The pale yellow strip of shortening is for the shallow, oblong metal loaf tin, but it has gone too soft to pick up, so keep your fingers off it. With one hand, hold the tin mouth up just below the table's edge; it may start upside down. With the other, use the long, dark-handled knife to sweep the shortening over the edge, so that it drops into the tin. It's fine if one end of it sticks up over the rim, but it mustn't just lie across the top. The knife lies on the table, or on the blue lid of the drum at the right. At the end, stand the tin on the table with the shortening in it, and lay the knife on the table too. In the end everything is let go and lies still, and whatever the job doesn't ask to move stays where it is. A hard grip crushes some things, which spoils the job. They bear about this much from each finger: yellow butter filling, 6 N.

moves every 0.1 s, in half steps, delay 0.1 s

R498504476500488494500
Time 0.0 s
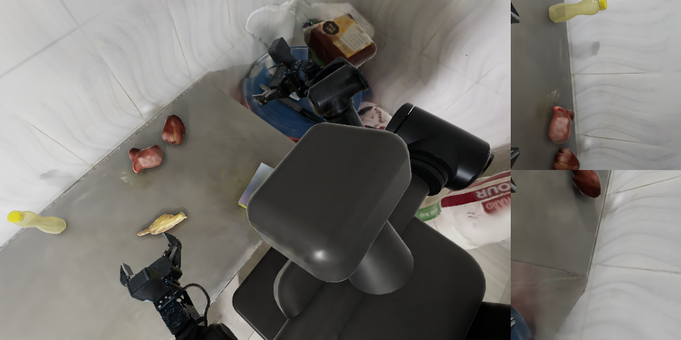C567 R500668394428558538544496590107e584663318 L427667269437526573576500565107e523652170

R496510453504476489500
R496518416506460479500
R495526390506448474500
R495528380506442471500
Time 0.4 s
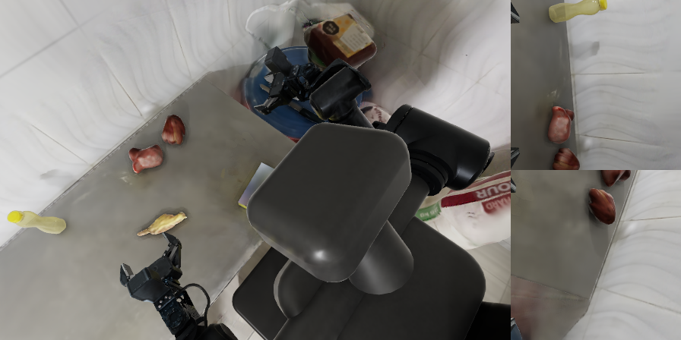C567 R498670382427564525525490596107e592660321 L427667269437526573576500565107e523652170

R495528380508442469500
R495526380509442471500
R495526380508442472500
R495522383508442472500
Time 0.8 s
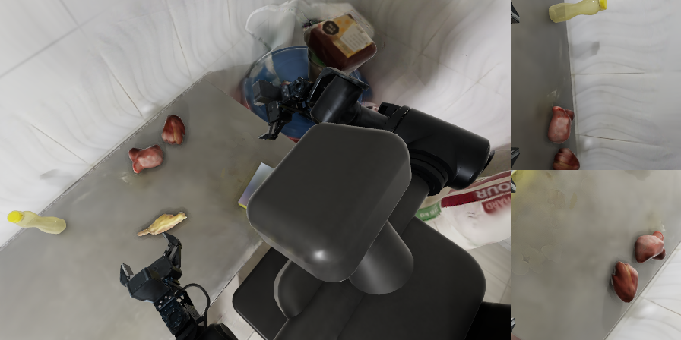C567 R497675358437577501482485597107e601650333 L427667269437526573576500565107e523652170

R495520383509442471500
R494516395509446474500
R492512404510450478500
R490512411509454479500
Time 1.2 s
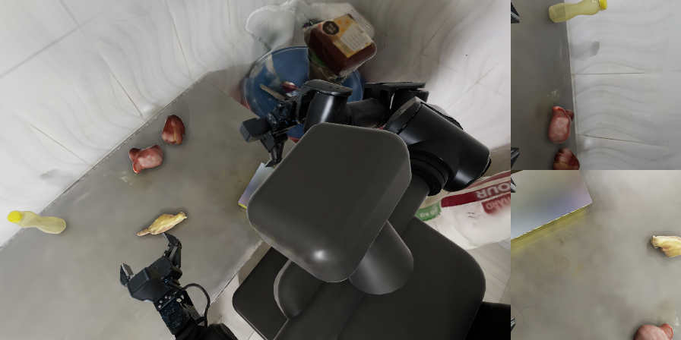C567 R497681335456588483444489582107e595641348 L427667269437526573576500565107e523652170

R489510414507454481500
R486510417508454482500
R488512415508454482500
R488508434507464486500
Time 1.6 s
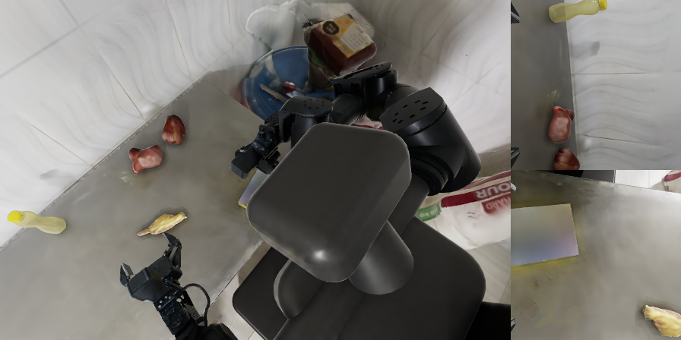C567 R496684316477594476420496560107e578636357 L427667269437526573576500565107e523652170

R489504457505474490500
R493500482503488495500
R496498495e489506496
Re500508494
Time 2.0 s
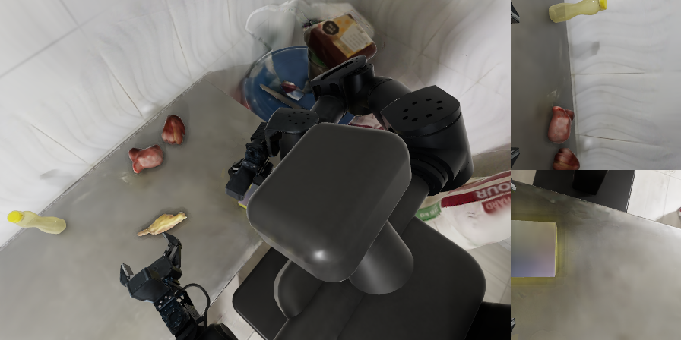C567 R495685308487596475412500547107e566634359 L427667269437526573576500565107e523652170

R502504496
hold
hold
hold
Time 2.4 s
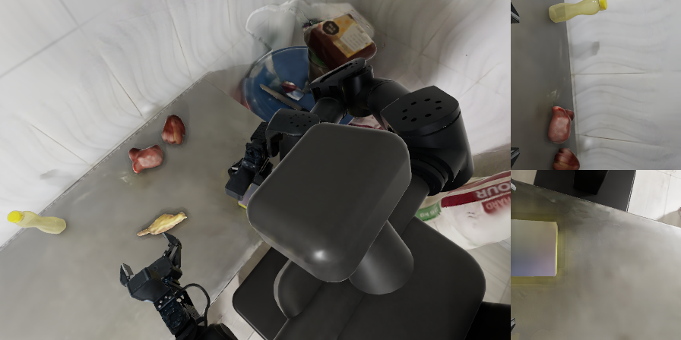C567 R495685308487596475412500547107e566635358 L427667269437526573576500565107e523652170

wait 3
R504518499
R507536499503502500500
R516562500505504496500
R521580497508502493500
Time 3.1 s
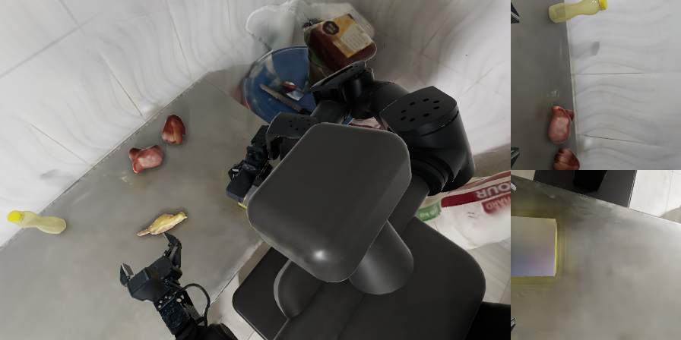C567 R495689308486596477412499548107e567637357 L427667269437526573576500565107e523652170

R516578494506502495500
R511568491
R505556493
R505548493
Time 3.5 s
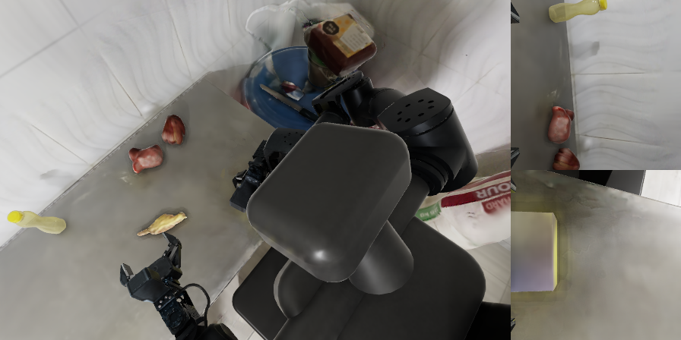C567 R497703308488597481413499549107e570642353 L427667269437526573576500565107e523652170

R502534496
R502522496e510516484
R502510499499500498460e508512488
R503506497499500498460
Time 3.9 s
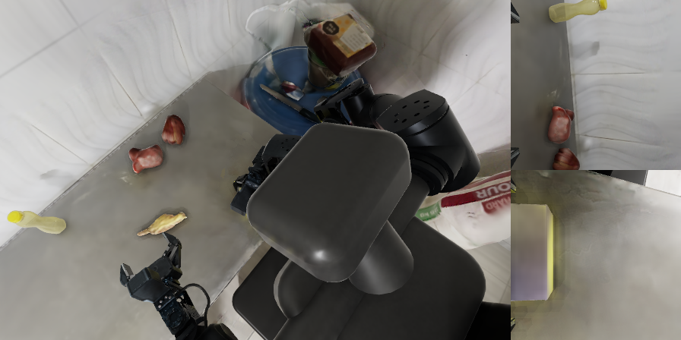C567 R497709307488597481413499549103e571644351 L427667269437526573576500565107e523652170

R500502500500500500460
R500500500500500500460
R500500500500500500460
R500500500500500500460
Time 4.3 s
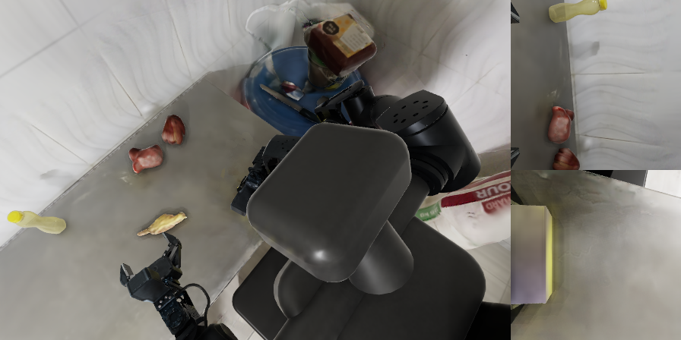C567 R497710307489597480413500549079e572645350 L427667269437526573576500565107e523652170

R500500500500500500460
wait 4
R500482500
R500462500
R492432499488498508490
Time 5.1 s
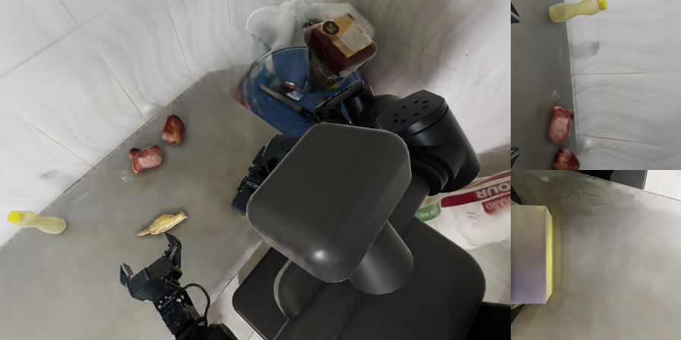C567 R498708307489597480413501549079e572645351 L427667269437526573576500565107e523652170

R486412499476496512490
R481416503463496516490
R480428499456494519490
R481436506452498520490
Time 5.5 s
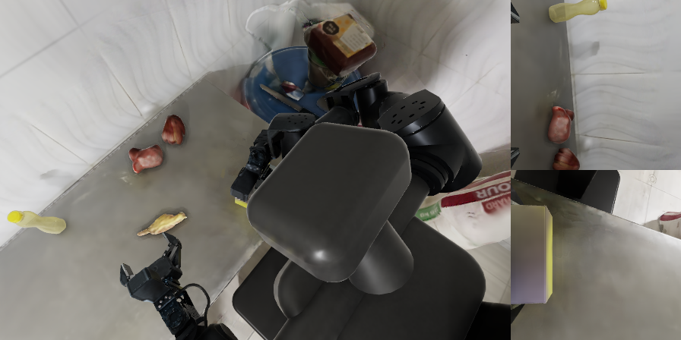C567 R494692304483590459410503544079e579642352 L427667269437526573576500565107e523652170

R483440504449498517490
R481448506448496519490
R481454503448494519490
R481464503448496519490
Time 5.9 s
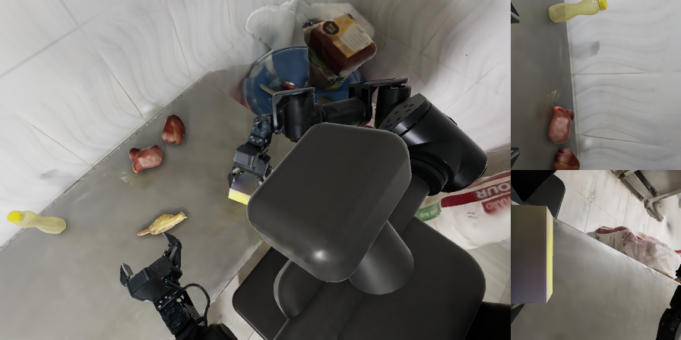C567 R491679303475565428407505537080e588643349 L427667269437526573576500565107e523652170

R479466500446496520490e498542457
R480476499445494519490e483550449
R478480495445494519490
R478492495446494520490
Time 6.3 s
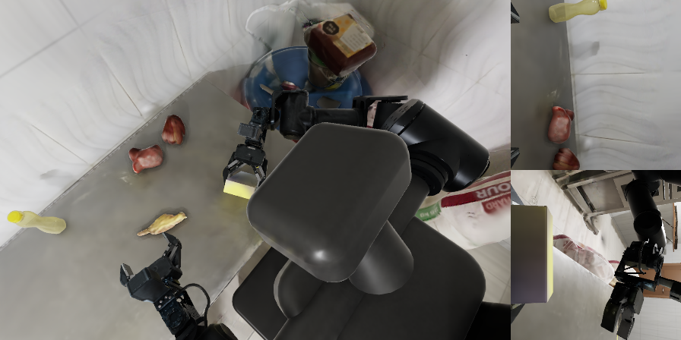C567 R487672302473529408405505530080e587650341 L427667269437526573576500565107e523652170

R476500494446494520490
R476510494445494519490
R475514492445494519490
R480524496467496510490
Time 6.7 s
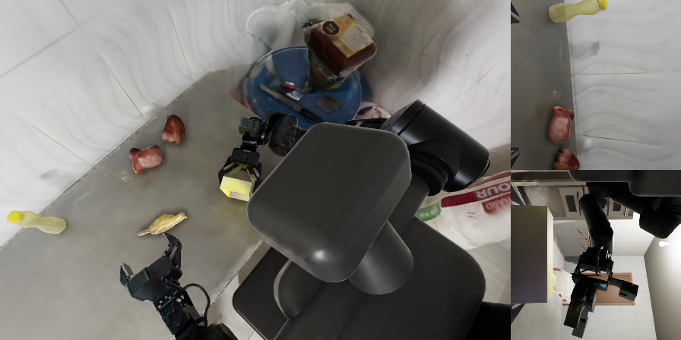C567 R484672301477488403403501523080e577659331 L427667269437526573576500565107e523652170

R486530496487500503490e462502496
R494520502e483492517
R498516501
R498504504
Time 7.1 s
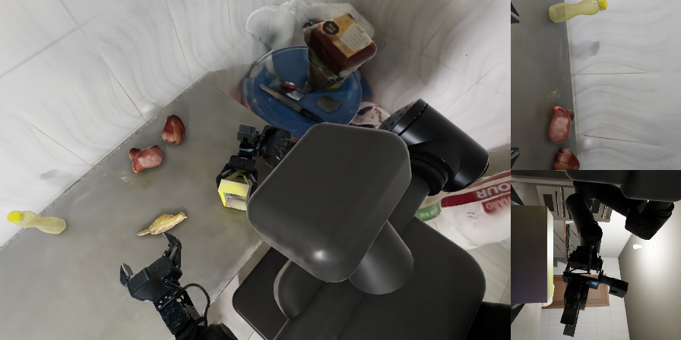C567 R482677300478477405403500522080e570661327 L427667269437526573576500565107e523652170

hold
hold
hold
R500500500501498502528
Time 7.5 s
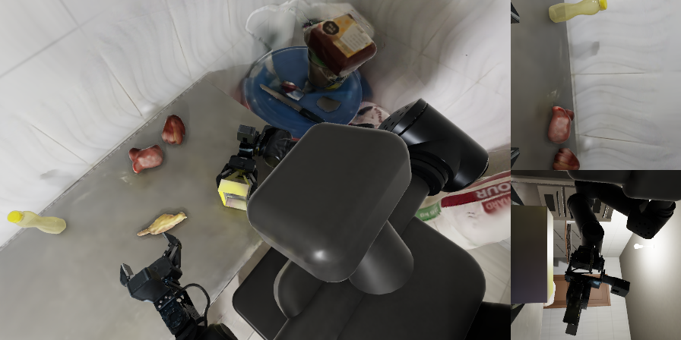C567 R482678301478477405403500522080e569661328 L427667269437526573576500565107e523652170

R500502500501498502528
R499502498500500500525 Le480494480
R500502500500500500509e499496508 Le480494480
R503496516e503490521
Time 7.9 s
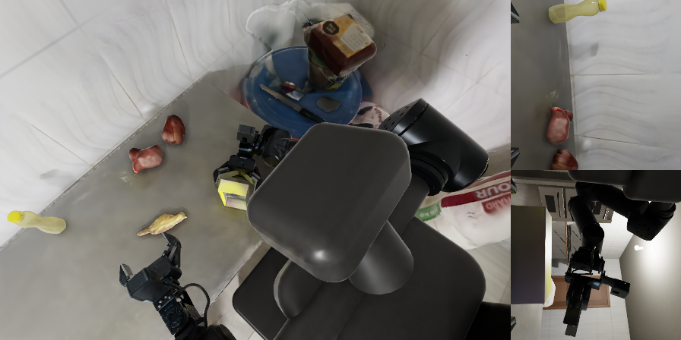C567 R482677301479477405402499522106e569661328 L427667269437526573576500565107e521652169

R507492533
R514482565503508495500 Le468490469
R518476588503514492500 Le459486461
R534478610508532482500
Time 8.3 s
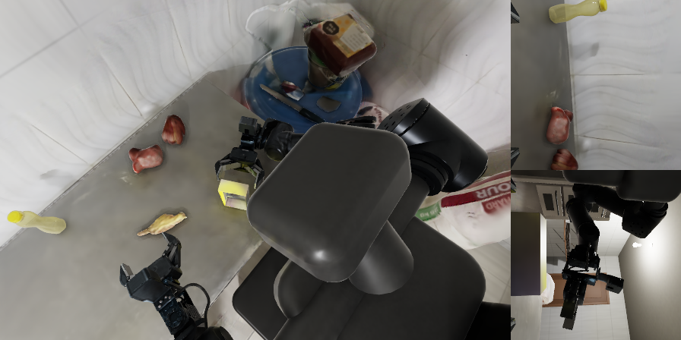C567 R483675309476477406403501525106e573657333 L427667269437526573576500565107e519651166

R542486617512546471500e622442556
R579510617512546468494e636432544 Le472490477
R600528607511540472494 Le465488472
R609540602508538472491 L512502505497508500500
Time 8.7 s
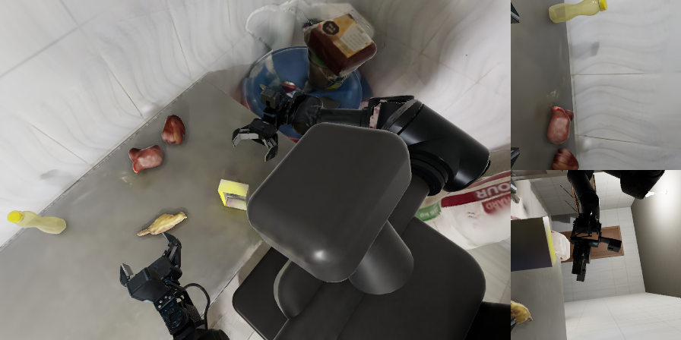C567 R492673333446490417416514553104e593647342 L427667269437526573576500565107e515649163

R610542600508538472494 L525504510496514498500
R611542602511538472492 L540506519493522498487
R610542600508538472495 L549508524493528498487
R610544600508538472492e560442493 L556508525492532497480
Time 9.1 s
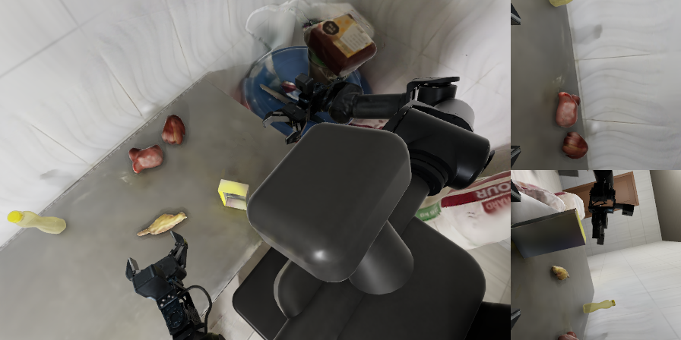C567 R512679354424505435438522575095e611633344 L433668272447530579583502555101e510647159

R610548600509538471494e552448490 L556508525490534498488
R605556597508544469491 L556506525492534499484
R602566594508548467494 L556506525492532499489
R595578579510550465493 L558506527490532498484
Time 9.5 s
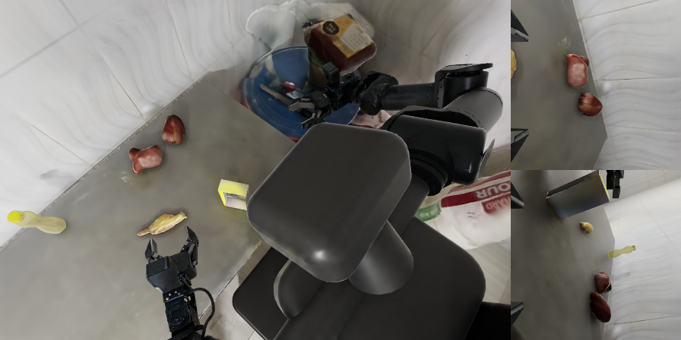C567 R532688376411524462468526591086e620623343 L444671277468536587594503534080e502644154

R587586573510550465495 L557504530492534497489
R580590563508550464493e524492476 L556502528493534498484e421492497
R575590562510552465495e522502473 L555504527492534499489e419492501
R569584559509552468493 L556506525492534499484
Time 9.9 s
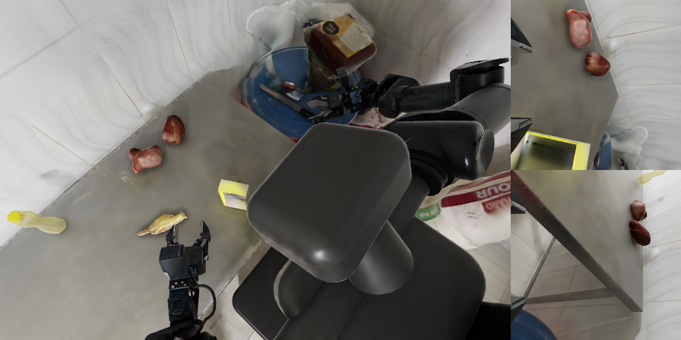C567 R548705392412548499510521597078e625619340 L456673282490543590599502510062e491644154

R568586558509552468495 L555504527492532499489
R563582554508548469493 L551506525492530499486
R557578551508546472500 L548502525493530501491
R539554543507534481500 L534502518494522500491
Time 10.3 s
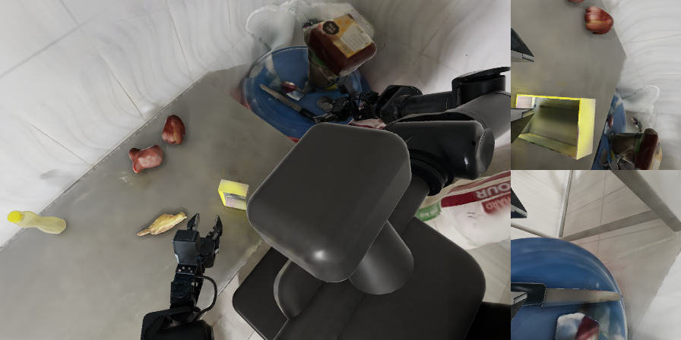C567 R562722405432565533549507587071e626622337 L468674287511548587599501487045e479645157

R521534527505522488500 L520502511497514500495
R509514516503510495500 L507502505498506501500
R501504504e499510493
L497502497
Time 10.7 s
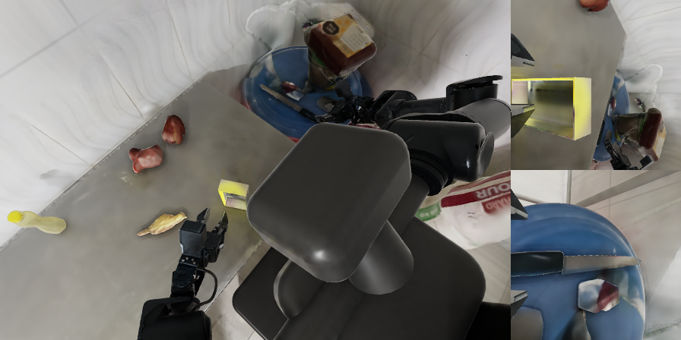C567 R567728410442569544561501579070e625626336 L472674290519549585598500478039e474646161

L497502497
L497502497
hold
hold
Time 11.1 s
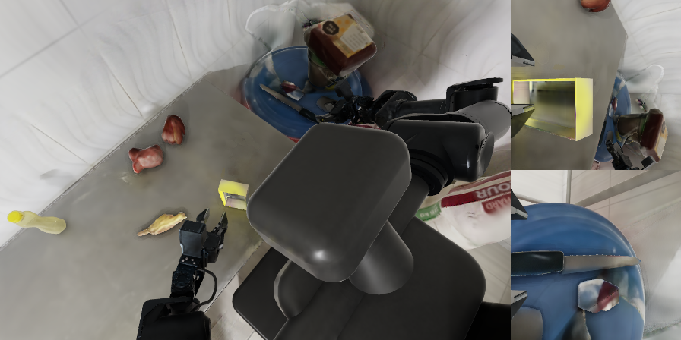C567 R567728410442568544561501579070e625626335 L472674289519550585598500478039e473646161

hold
hold
hold
R497514505 L500504516
R493528514499502498500 L499508533
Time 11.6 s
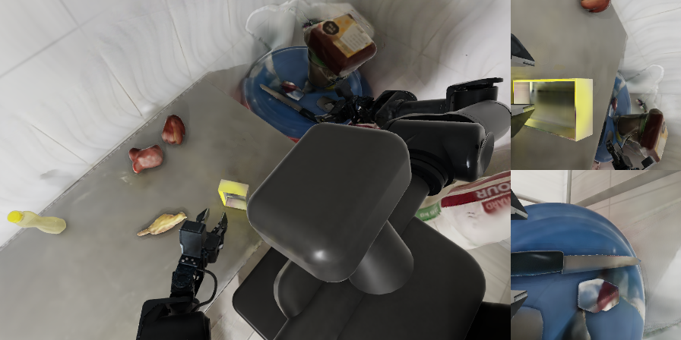C567 R567729410442569544561500580070e624627335 L472675290519550585598500478039e473646161

R486544523 L499510545
R476552534500502497500 L499510551500498500500
R473548533 L502508551
R466534532 L506506550
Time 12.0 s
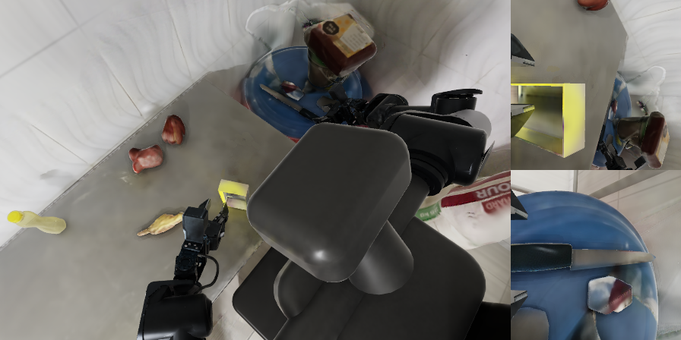C567 R566738414445571543561499579070e617636335 L472677298518550584598500479039e471652170

R471528525 L507506542
R473526521 L506506534
R479518515 L504506526
R484510512 L503504519
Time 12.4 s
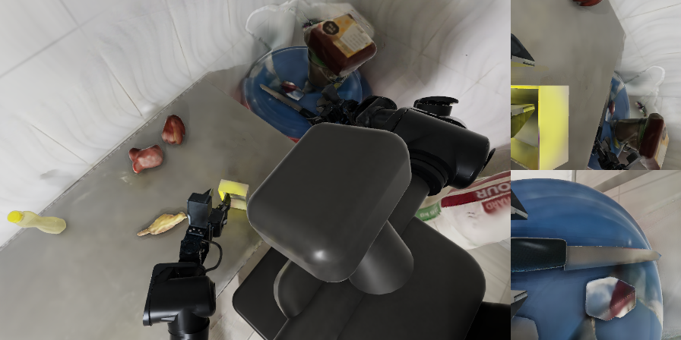C567 R562745418445571544562499579070e609643336 L473678305518550585598500479039e470656178

R490504506501502502460 L502502509500500500462
R494500502500502500460 L500500503500500500462
R498500501500500500460 L498500501500498500473
R498498501500498500460 L498500501500498500493
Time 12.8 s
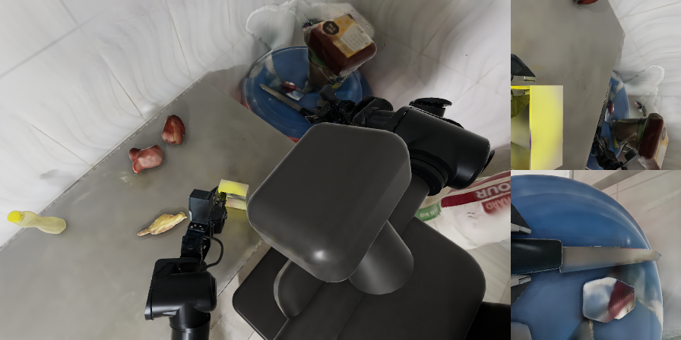C567 R560746419445570544562500578042e606645337 L473679307518550585598500479005e470657180

R500498503500500500460 L500502500
R498498501500500500460
hold
hold
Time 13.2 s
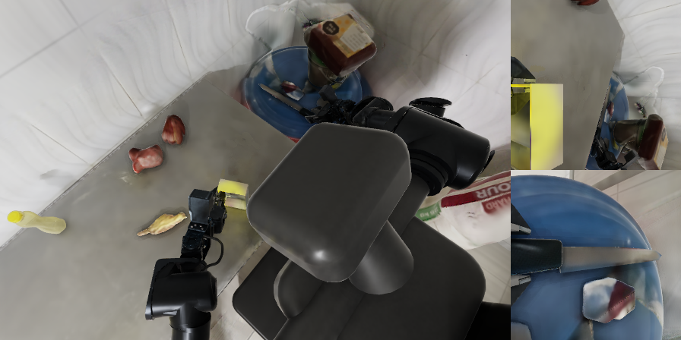C567 R560746419445571544562500578042e606644337 L473678307518550585598500479003e470657180

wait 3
R499482496 L500482497
R496466493 L500464497499498498498
R496434483 L500462476493482482498
R494414471 L502468453488464468498
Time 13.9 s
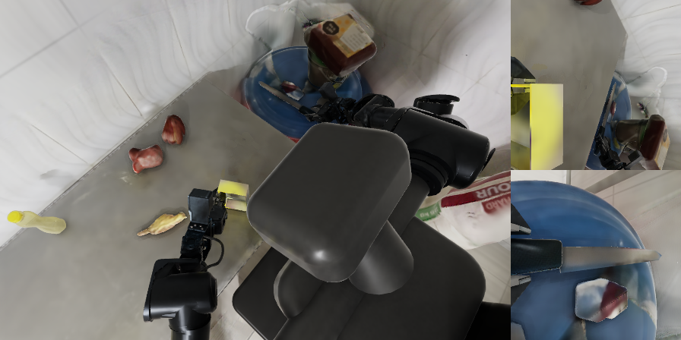C567 R559740418444570545563500578042e611640337 L474676305517552584598496482003e473659181

R483400456502492499490 L506486439485456461498
R477400443500488497490 L506494437483454459498
R469406437500488497490 L502496451488464468498
R466410437502486496490e540418497 L500492466493472477498e558506521
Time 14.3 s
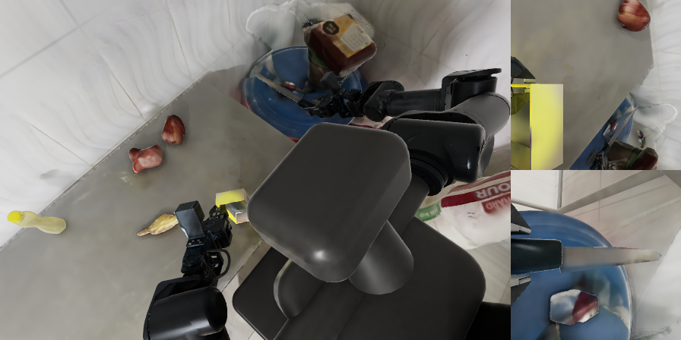C567 R553719412443569544561499580042e624622339 L475675293508560580595471512003e494664185

R463414429500484494490e538440480 L499496474493478482498
R461410430500486497490 L489502472493480485498
R450414424502482499490 L490504469491480484498
R442422418504478499490 L495504470490478482498e511496491
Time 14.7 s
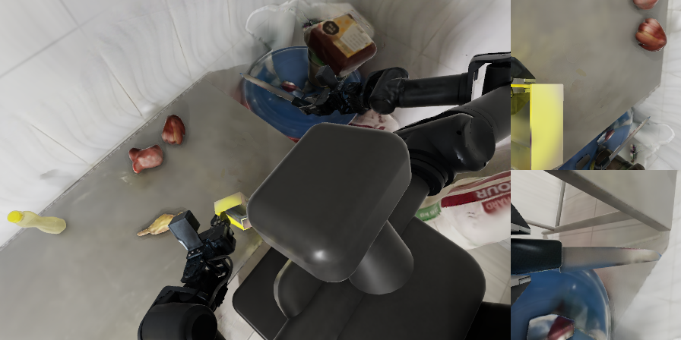C567 R543701398439570538552497586042e631610338 L476674288505563577588460527003e502665187

R430438410507470499490 L497504466489474478498
R422452403509466498490 L500506460488472474498
R417472400509462498490e487500522 L504508449484464466498e514470427
R411482397509458498490e473502539 L506510437480458462498e514454403
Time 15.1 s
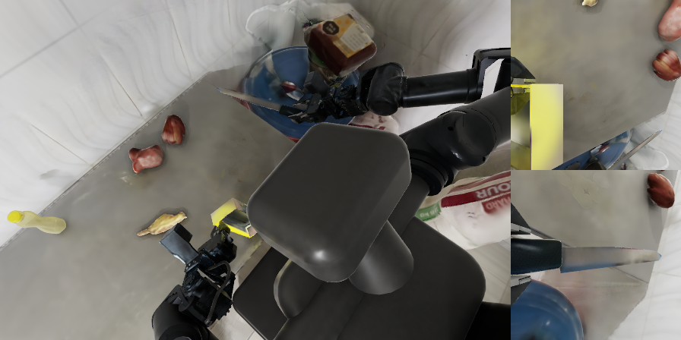C567 R529690380433569528532492594042e632606337 L476675280501569573573450547003e506663184

R407492398509456498490 L515516429479458460498
R403494399510454499490 L517514430480458459498
R401500400509456498490 L514516430479456457498e542442429
R402502402509456498490 L512518431480456459498e532436427
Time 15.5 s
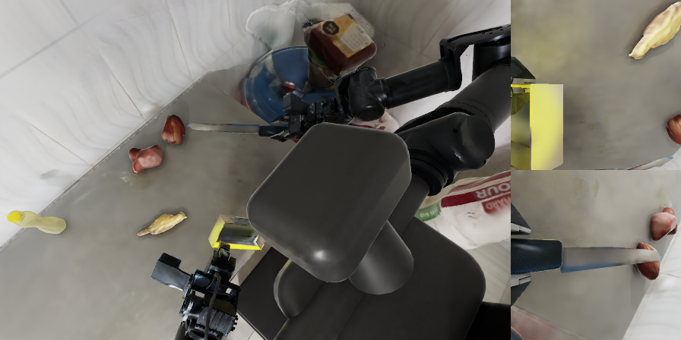C567 R511688360428568512504486599042e620602351 L477677267501578562538442572003e513654169

R399504410510456497490 L515522429479458460498
R400510420509460495490e304442579 L514524430478456459498
R394512425509462495490e316466547 L512524431480456459498e536440459
R389510432507466496490 L511524433480456459498e522434452
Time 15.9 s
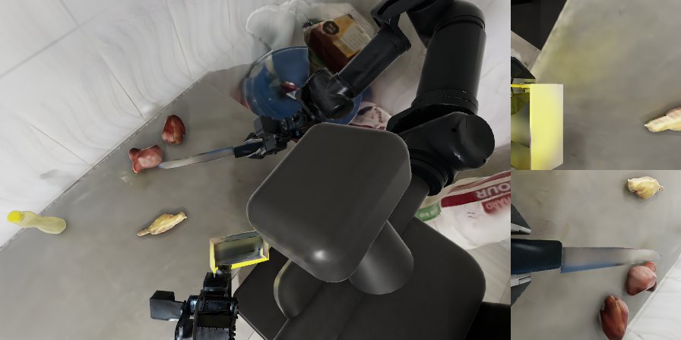C567 R490688343428569496477481595042e587591369 L480682253508585551496449586003e522644160

R384508439507470499490 L512526429478458459498
R382508443507472499490 L512524431479456460498
R383510447506472498490 L511526433479454460498e519448473
R384510452506474500490 L511526433480454459498e503446466
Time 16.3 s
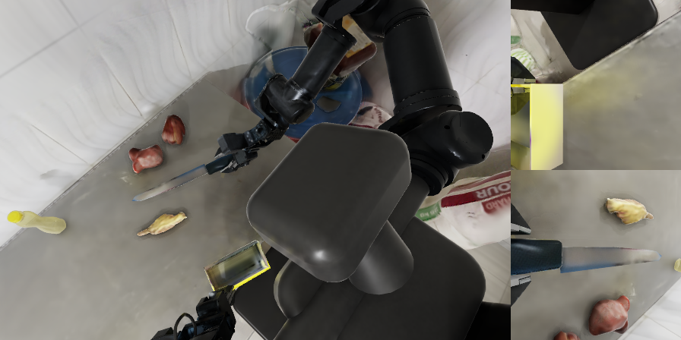C567 R467690331431571485457478588042e557589370 L482687239519588543456469584003e528634154

R401516461506480500490 L512524434480460462498
R417522465504482499490 L509524437480462464498
R453528479503490500490 L505516456486470475498e490470479
R482528494 L501512470491480484498e473466468
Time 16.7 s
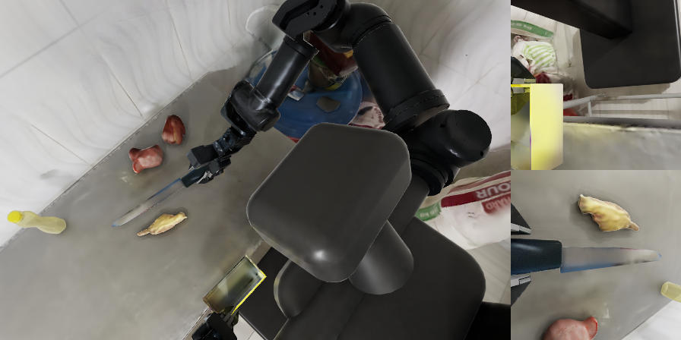C567 R449693324434572477445475580042e539592365 L484692227530587538428495569003e530627151

R501522502 L504504483495494491498
R500508503 L500502494
R497500503
R498500504
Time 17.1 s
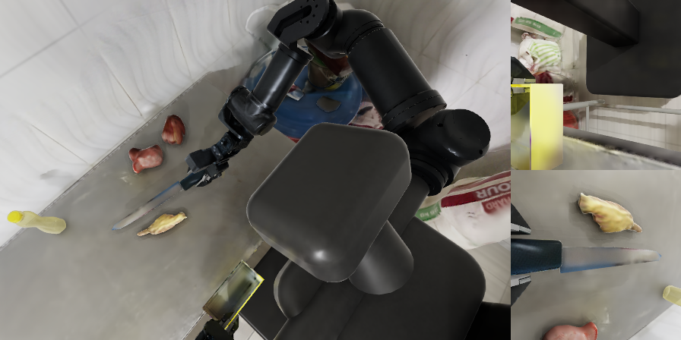C567 R449696323434572477445475580042e537595364 L485693224533587537424501565003e527623147

R498500504
R498500504
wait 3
R498514501 L506510495
R496530501500498500490 L515520487
R504544489 L524538479e485460476
R511548480499496496490 L529550475500498500498e481460474
R521532466499492496490 L526558478
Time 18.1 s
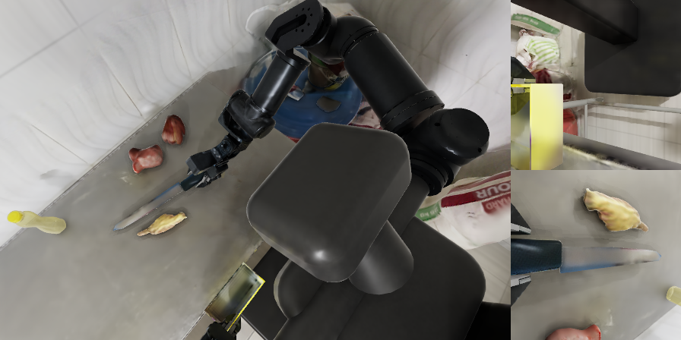C567 R448702323434572477445475579042e536598363 L486698222531587539424499565003e526620145

R523512462499488498490 L516558488
R507502478500474500490 L504556499
R493502498500460500490 L501552504
R509500495501470502490 L501538504
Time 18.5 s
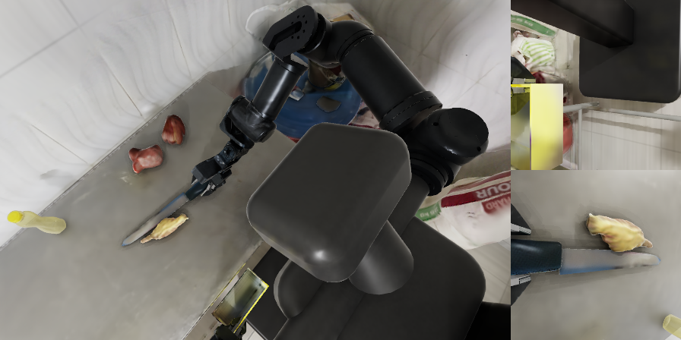C567 R451704317439572466433476570041e535600362 L489709220532587538424500564003e523620144

R536500474502482499490 L501526504
R561502448500490497490 L500512503
R564500445e523498512 L500504503
R571500442e526504512
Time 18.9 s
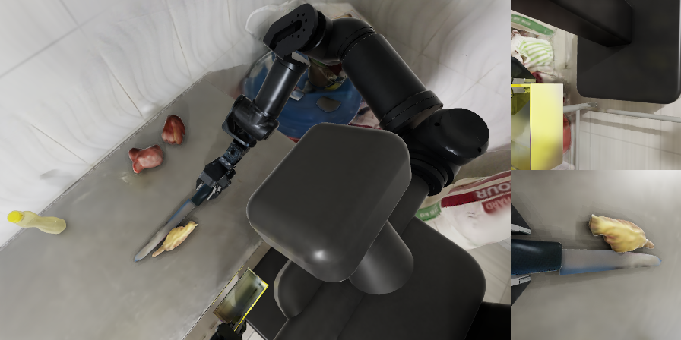C567 R457704312443572461426475562041e535599363 L489714220532587538424500564003e522623145

R570500440
R571500439
R571502439
R571502439
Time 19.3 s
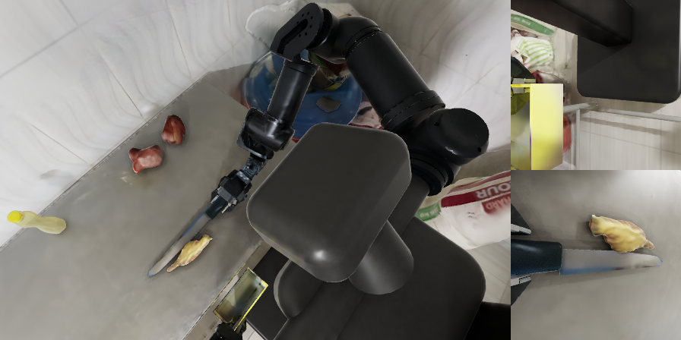C567 R470704301442572461426474562041e539600365 L489714220532587538424500565003e522623145

R571502439
R570502443
R568502444e511524501
R552502456e511522501
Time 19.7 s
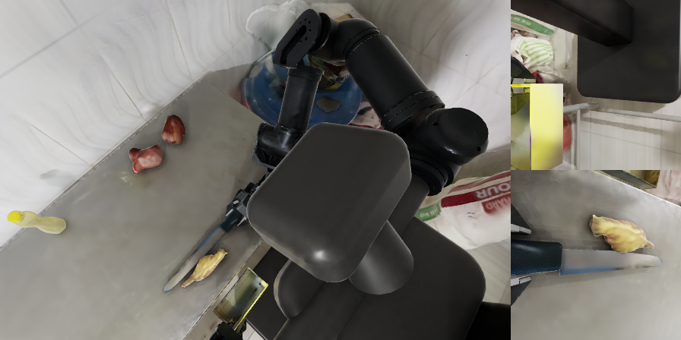C567 R482704291442572461426474562041e540602365 L489714220532587538424500565003e522624145

R537500466
R518500484
R511500491
R505500496
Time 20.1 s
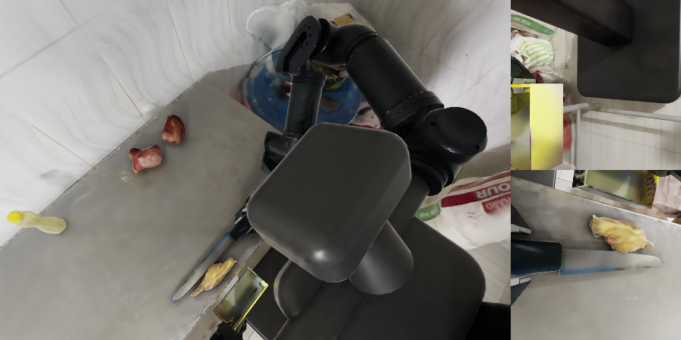C567 R488704286443572461426475562041e541604365 L489714220532587538424500565003e522624145

R505500496
R505500496
R505500496
hold
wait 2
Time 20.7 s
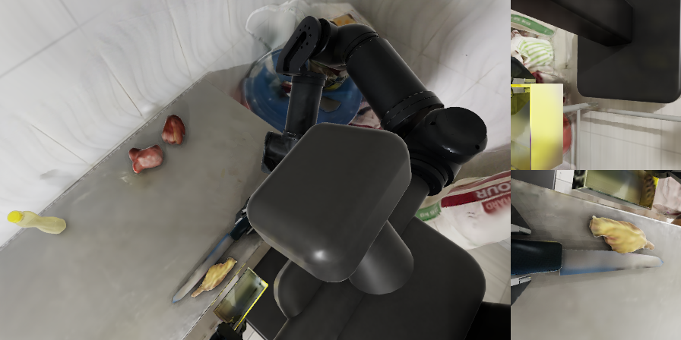C567 R488704285443572460425475562041e541604365 L489714220532587538424500565003e522624145

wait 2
L495502504
L491502508
R512500490 L488502510
R524500482 L491502511
R545502464497496500490 L495502507
